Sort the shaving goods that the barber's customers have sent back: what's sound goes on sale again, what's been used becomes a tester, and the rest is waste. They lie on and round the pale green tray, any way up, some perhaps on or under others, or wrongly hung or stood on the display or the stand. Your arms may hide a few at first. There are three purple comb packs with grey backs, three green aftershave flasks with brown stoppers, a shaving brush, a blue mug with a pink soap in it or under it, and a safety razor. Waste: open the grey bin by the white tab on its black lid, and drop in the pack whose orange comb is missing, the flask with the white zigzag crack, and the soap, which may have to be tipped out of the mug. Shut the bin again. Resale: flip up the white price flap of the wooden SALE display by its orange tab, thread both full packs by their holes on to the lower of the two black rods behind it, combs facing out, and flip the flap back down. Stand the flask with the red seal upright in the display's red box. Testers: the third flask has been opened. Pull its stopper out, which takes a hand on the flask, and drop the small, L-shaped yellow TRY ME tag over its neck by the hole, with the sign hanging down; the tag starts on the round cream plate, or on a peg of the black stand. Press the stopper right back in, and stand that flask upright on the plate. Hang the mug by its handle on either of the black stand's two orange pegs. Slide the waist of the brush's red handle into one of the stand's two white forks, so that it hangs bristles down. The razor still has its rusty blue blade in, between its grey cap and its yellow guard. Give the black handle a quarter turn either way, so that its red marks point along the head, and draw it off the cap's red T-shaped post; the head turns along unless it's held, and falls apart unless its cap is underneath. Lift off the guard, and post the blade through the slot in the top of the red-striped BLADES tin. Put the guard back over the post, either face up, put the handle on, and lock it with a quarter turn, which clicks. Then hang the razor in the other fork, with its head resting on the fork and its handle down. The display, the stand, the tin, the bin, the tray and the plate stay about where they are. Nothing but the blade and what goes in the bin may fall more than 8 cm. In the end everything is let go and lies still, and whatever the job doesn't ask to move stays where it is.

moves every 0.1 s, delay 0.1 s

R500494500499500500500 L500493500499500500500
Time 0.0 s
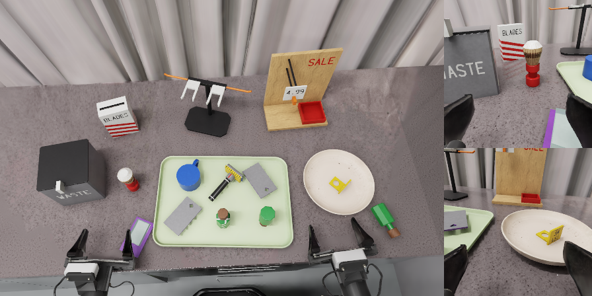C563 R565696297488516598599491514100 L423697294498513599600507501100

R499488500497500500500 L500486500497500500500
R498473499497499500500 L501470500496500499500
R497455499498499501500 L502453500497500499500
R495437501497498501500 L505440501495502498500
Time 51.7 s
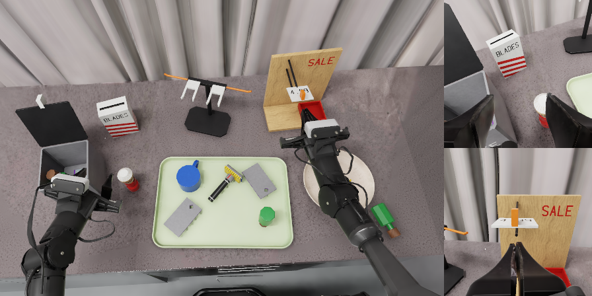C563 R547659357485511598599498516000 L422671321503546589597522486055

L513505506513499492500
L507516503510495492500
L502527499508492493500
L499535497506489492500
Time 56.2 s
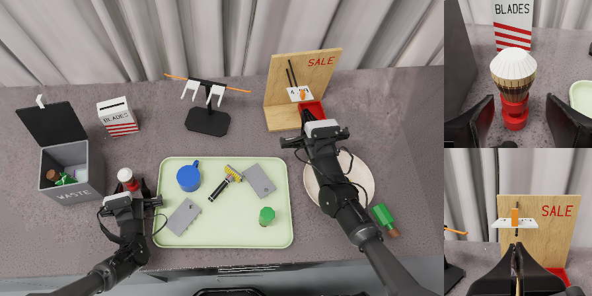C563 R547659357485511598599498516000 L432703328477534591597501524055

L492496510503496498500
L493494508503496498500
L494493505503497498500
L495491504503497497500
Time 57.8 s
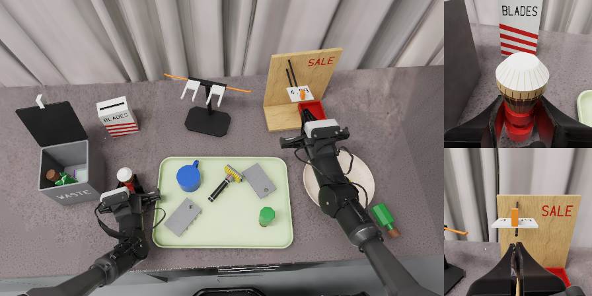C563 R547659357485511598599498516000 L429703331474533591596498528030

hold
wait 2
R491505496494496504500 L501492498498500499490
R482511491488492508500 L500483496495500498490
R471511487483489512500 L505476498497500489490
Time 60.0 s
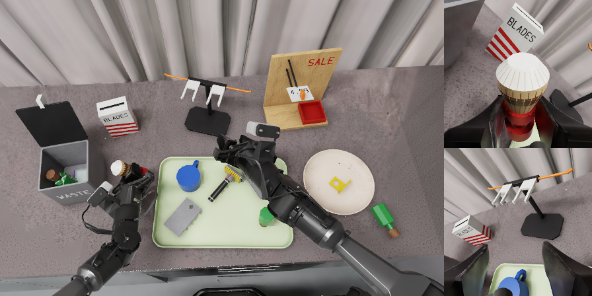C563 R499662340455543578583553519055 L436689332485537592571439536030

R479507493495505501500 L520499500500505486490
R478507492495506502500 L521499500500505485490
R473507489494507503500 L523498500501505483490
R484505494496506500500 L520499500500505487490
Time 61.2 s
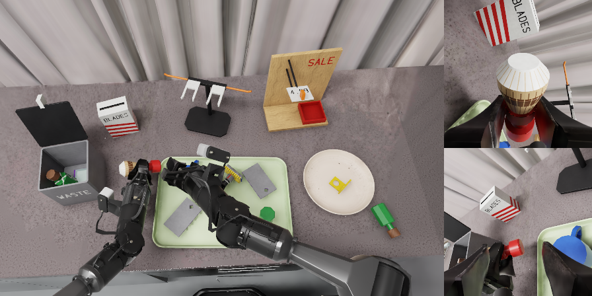C563 R472667326448547571573567509055 L446684334499530595521407530030

R515498508503505494500 L526499499500502474490
R513499506503504495500 L525498500500502474490
R509498504502503497500 L522496501500501474490
R505498502 L521496501500501475490
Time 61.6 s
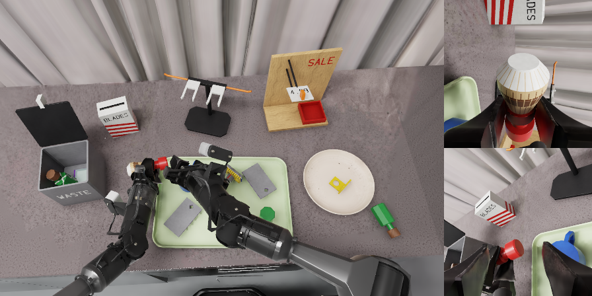C563 R474667328452548573576564508055 L451683334505528596497404528030

R503499500 L521495501500500475490
R502498500 L521495501501500474490
R501498500 L520495501501500474490
L519495501501500474490
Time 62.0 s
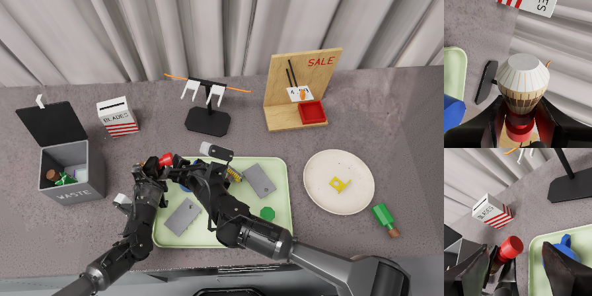C563 R475667328454548574577563507055 L456680334509522597466409524030

L519494501501500474490
L518494501501500474490
L518493501502500474490
L514496501501501482490
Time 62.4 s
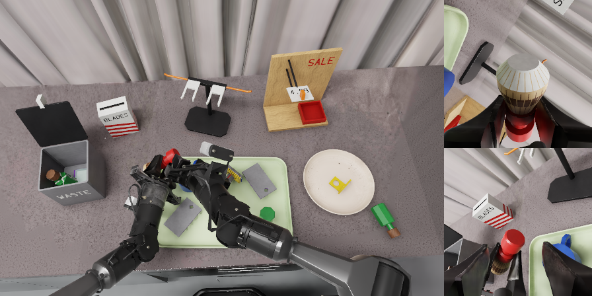C563 R475667328453548574577563507055 L460679335512517598444420521030

L513496501501501484490
L512496501501501485490
L512495501501500484490
L513496501501501485490
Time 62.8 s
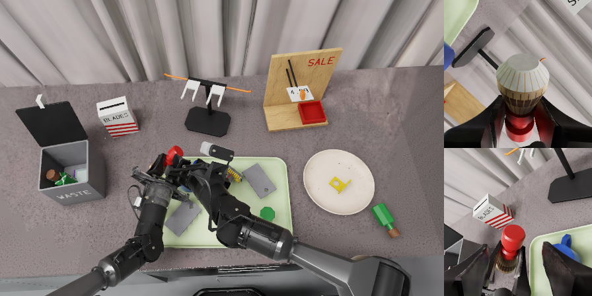C563 R475666328453548574577564507055 L463677336513512598428433518030

L513497500501501486490
L513498500501501487490
L510498500501502491490
L508498500501502495490
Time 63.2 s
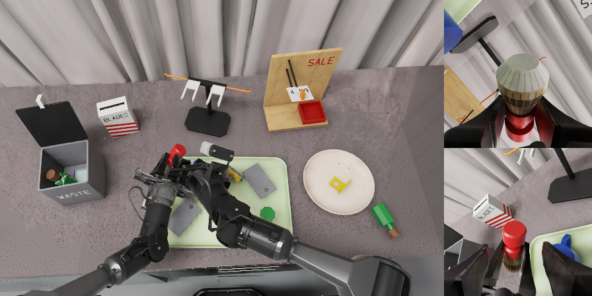C563 R475666328453548574577564507055 L465677336514510599420442517030

L506499499
L505499499
L505499499
L505499499
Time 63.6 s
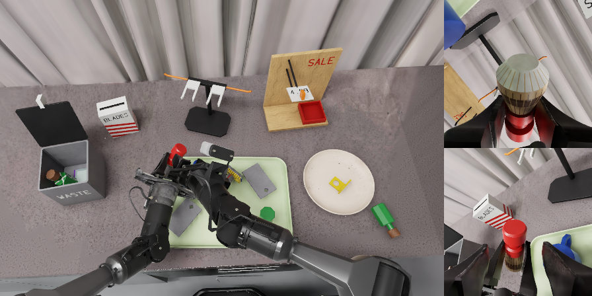C563 R475666328453548574577564507055 L466676336514509599419444517030

L504499500
L503499500
hold
hold
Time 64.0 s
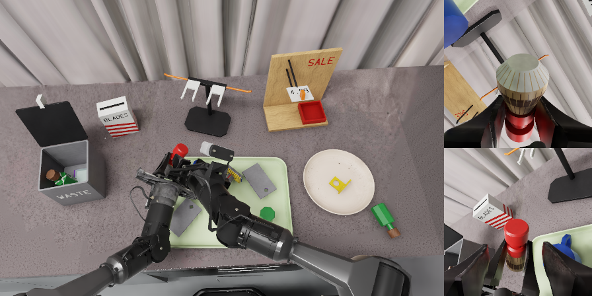C563 R475666328453548574577564507055 L467676336515508598419445517030

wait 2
R497503509
R495506517502500500500
R494507517
R491511517
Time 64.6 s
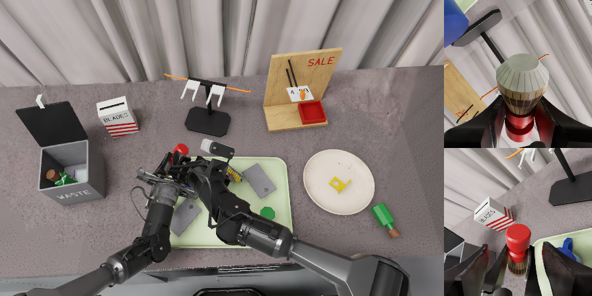C563 R475666331454547575576564507055 L467676336515508598419445518030

R490511515
R491509514
R492509513
R494506509
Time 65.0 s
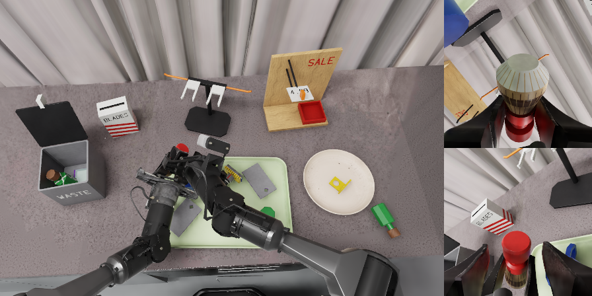C563 R473669335454547575577564507055 L467676336515508598419445518030

R494506508
R494505508
R494506510
R495506510500500500500
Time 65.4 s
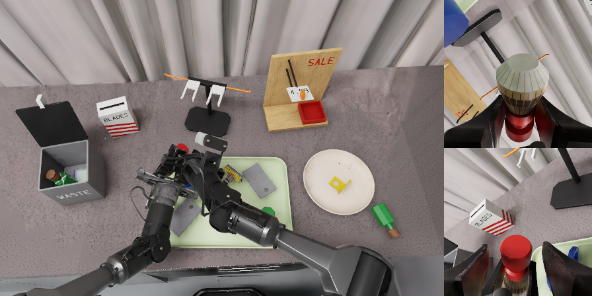C563 R472670337454547575577564507055 L467676336515508598419445518030

R496505508
R497503505
R498502503
R498502503
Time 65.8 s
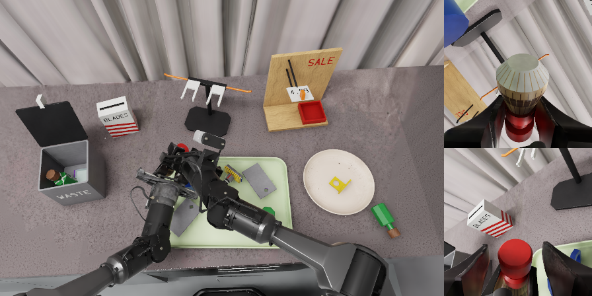C563 R471671338454547576577564507055 L467676336515508598419445518030

R498502503
R498501502501499500467
R499500501501499500467
R499500500500500500480
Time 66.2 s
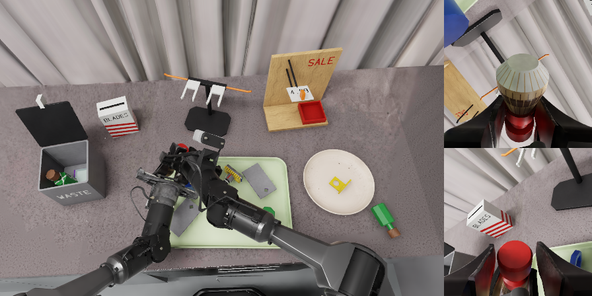C563 R470672339454547576577564507038 L467676336515508598419445517030

R500501500500500500490
R500501500500500500490
R500501500500500500490
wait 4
L500501500500500500515
L500501500500500500515
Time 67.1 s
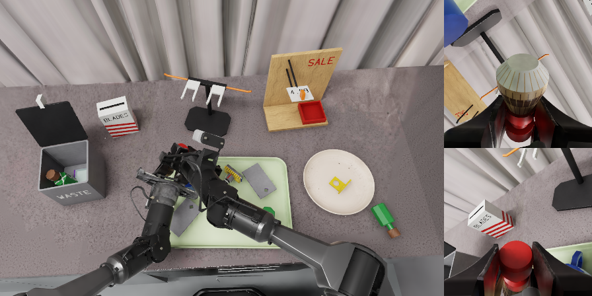C563 R470671339454546576577564507033 L467676336515508598419445517033

L500501500500500500510
hold
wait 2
L495500490500498500500
L490499480500497501500
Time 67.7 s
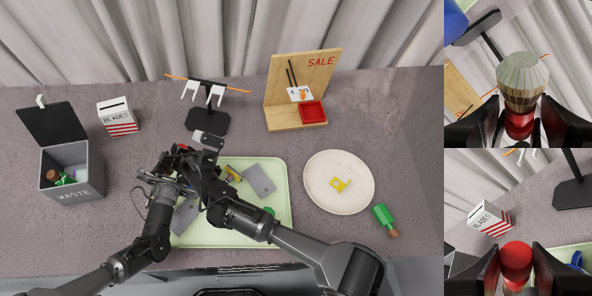C563 R470672339454547576577564507033 L467676336516508598418445518043

L490499470500499501500
L491497466500500500500
R506498507504499493490 L494498476
R511497513508499487490 L495500488
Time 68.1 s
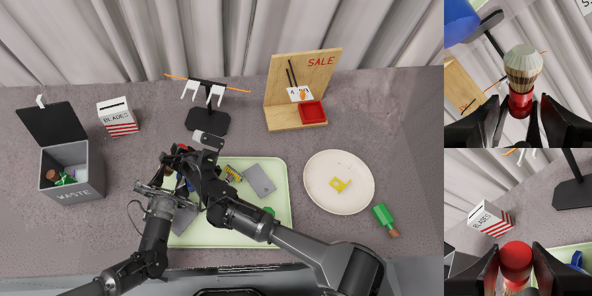C563 R470672339454547576577563508033 L466675327516508598418446517043

R515495520511499482490 L496502496
R518494524512500480490 L498502498
R519493526512501479490 L498502498
R520493526512501479490 L498503498
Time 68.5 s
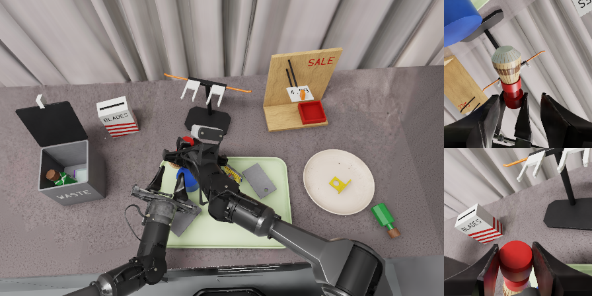C563 R475671346461545580588545518033 L466675325515507599418446517043

R520493525512501479490 L499503499
R520493525512501478490 L500502499
R520493525511501479490
R520493525511501479490
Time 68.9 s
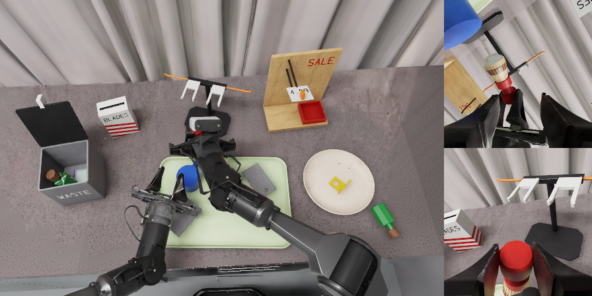C563 R479670353468543585594524523033 L465675325515508599418445517043

R516493518508502486490
R514494516507502488490
R513494515506502489490
R511494512505502491490
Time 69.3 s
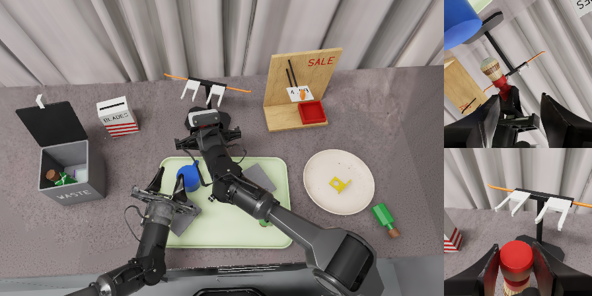C563 R483669359473540588596507526033 L465675325515508599418445517043

R510494512503502495490
R509494512502502497490
R508494511502502498490
R507494510
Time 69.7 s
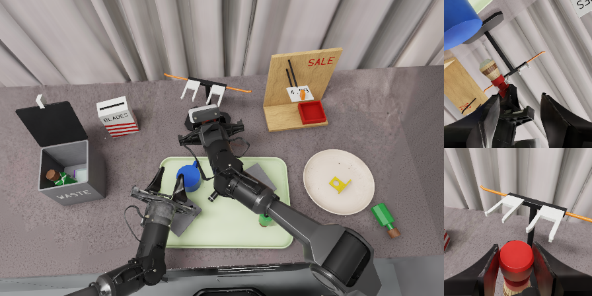C563 R486669363476539589596499527033 L465675325515508599418445517043

R505494509
R505494509
R505494509501502502490
R505494507501502502490
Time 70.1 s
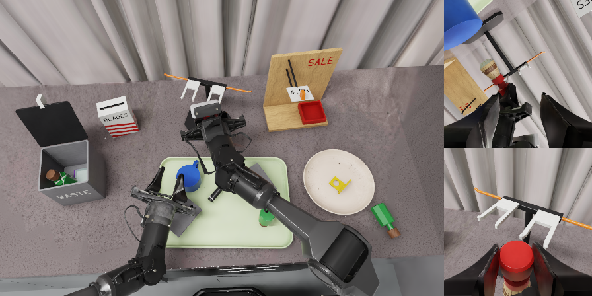C563 R487669366477538589596497526033 L465675325515508599418445517043

R503494504500502502490
R502494502
R502493500
R502494500
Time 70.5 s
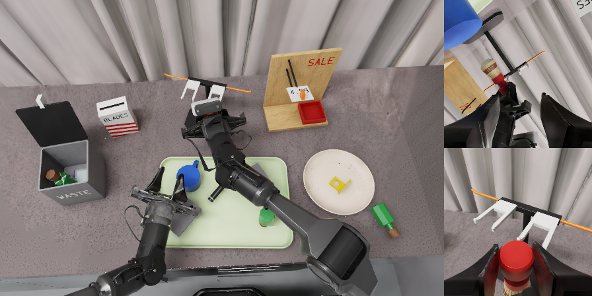C563 R487669367477538589597497526033 L465675325515508599418445517043

R503494500
R503495500
R503496500
R503497500
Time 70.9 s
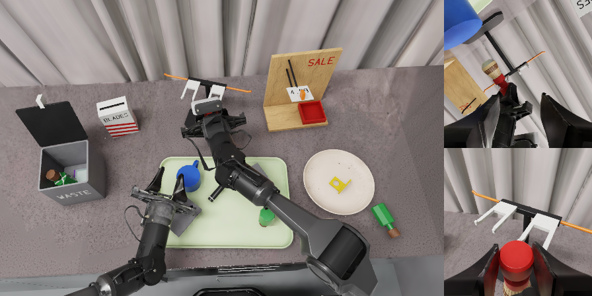C563 R487668368477538590597498526033 L465675325515508599418445517043

R502498500
R501498500
hold
hold
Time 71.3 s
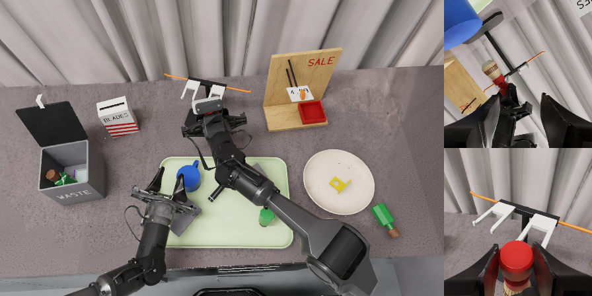C563 R487668368478538590597498525033 L465675325515508599418445517043

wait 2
R501499501
R501499503
R502498504
R502497505
R502498506
R501499506
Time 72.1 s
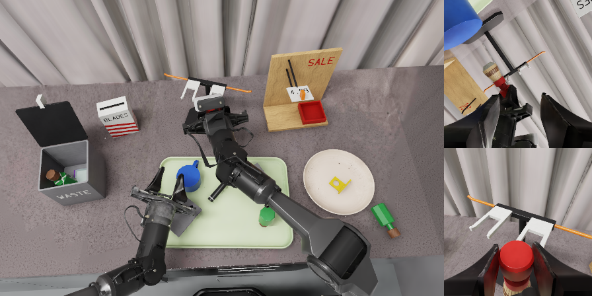C563 R489666369478538590597499524033 L465675325515508599418445517043

R500501504
R498503503
R496505502
R496505501
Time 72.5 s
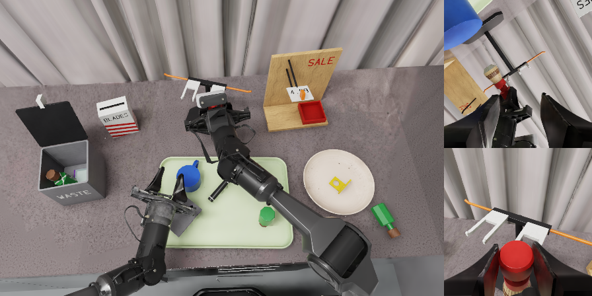C563 R490665370479538590597499523033 L465675325515508599418445517043

R496505501
R496505501
R496505501
R497503500
R497501500
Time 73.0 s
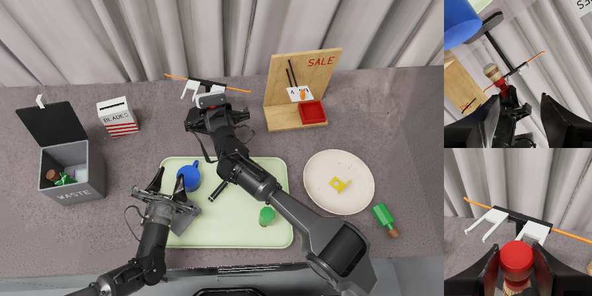C563 R489666370479538590597499524033 L465675325515508599418445517043

hold
hold
hold
hold
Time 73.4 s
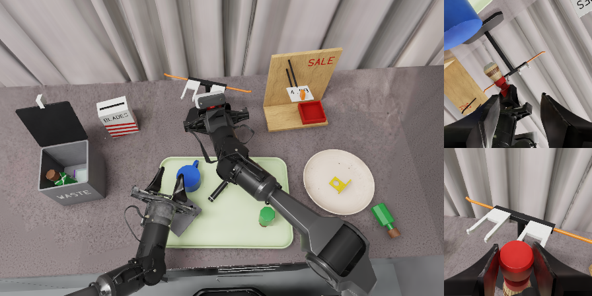C563 R489667370478538590597499524033 L465675325515508599418445517043

R500500502
R501500503
R501500505
R502499506
R502498506
R502498506
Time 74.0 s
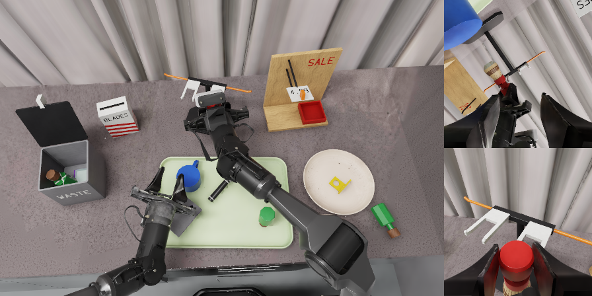C563 R489667372478538590597498524033 L465675325515508599418445517043

R502498506
R502498506
R502497506
R502497506
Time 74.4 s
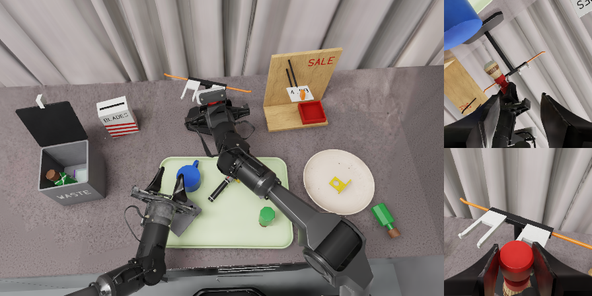C563 R490667374478538590597498524033 L465675325515508599418445517043

R501497504
R500497502
R499497501
R499496500
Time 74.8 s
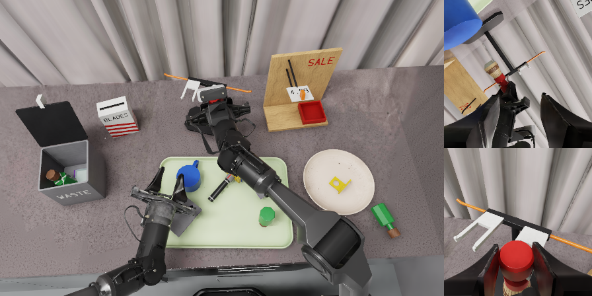C563 R490667375479539590597498524033 L465675325515508599418445517043

R499496500
R500496500
R500497500
R500498500
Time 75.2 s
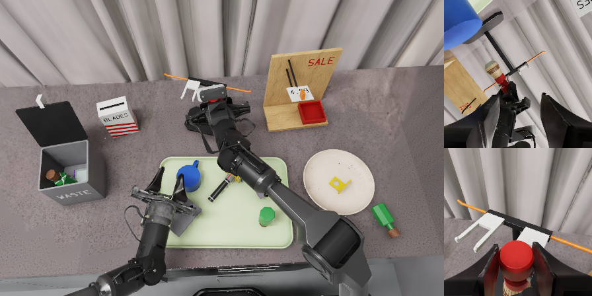C563 R490667375478539590597498524033 L465675325515508599418445517043

R500498500
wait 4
R501500502
R501500504
R502500506
R502502507
R502502508
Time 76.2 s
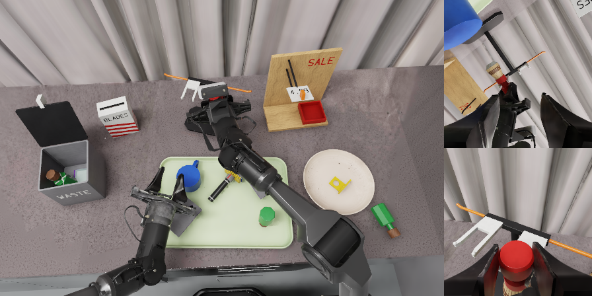C563 R490666376478538590597499524033 L465675325515508599418445517043

R501502508
R501504506
R500506503
R499506501
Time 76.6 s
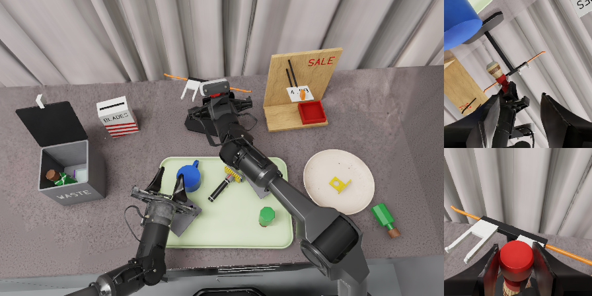C563 R491666379478538590597499524033 L465675325515508599418445517043

R498506501
R499506501499500499515
R499506500499500499515
R500505500500500499510
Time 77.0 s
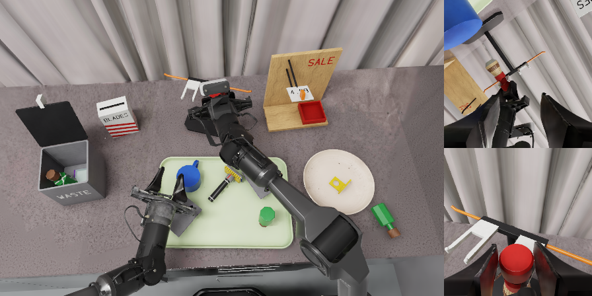C563 R491667379478538590597499524042 L465675325515508599418445517043

R500504500
R499505500
R499504500
R499504500
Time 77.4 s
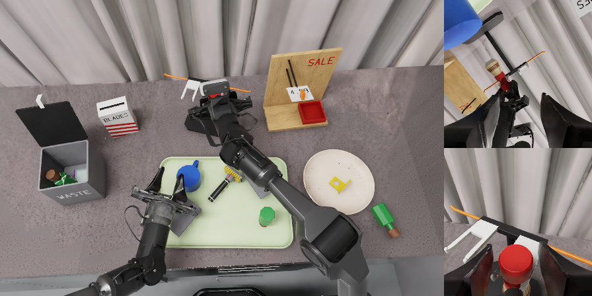C563 R491667379478538590597499524047 L465675325515508599418445517043

R499503500
R499502500
hold
hold
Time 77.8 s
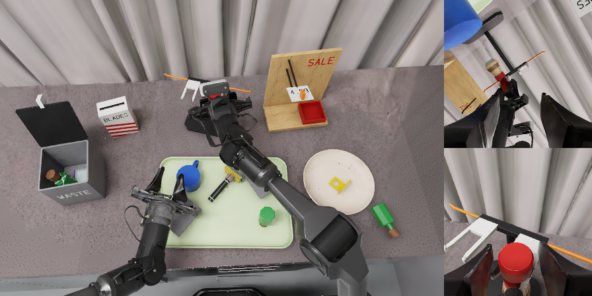C563 R491668379478538590597498524047 L465675325515508599418445517043

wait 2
R502495488 L495497497502503507500
R504491477 L490493494505505514500
R504488465500498500500 L484489491507507520500
R501483458500496501500 L480487489509507522500
R497492456498493500500 L481488489508506520500
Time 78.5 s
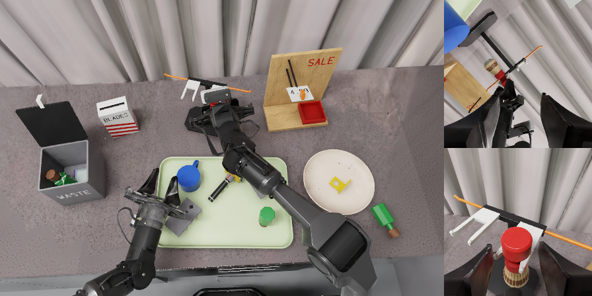C563 R492667372477539589597498526047 L461673323519506598427434518043

R493504457495490499500 L484490490507505518500
R490513459494488498500 L486491491506504516500
R487521461493487497540 L487492490506504515500
R485525463492486497540 L487493490505503515500
